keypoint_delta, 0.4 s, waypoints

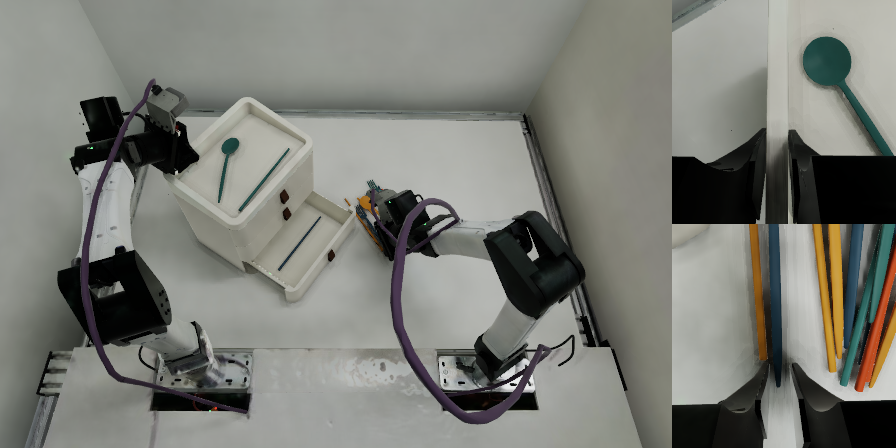R 154 946 477, -25 86 45, 87 -1 49, 14. L -294 697 575, 49 51 71, 83 -2 -56, 16. Camera 964, 2 87 50, 100 -2 0

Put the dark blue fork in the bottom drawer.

R500502500506502499498502495 L500500500487500509513500491
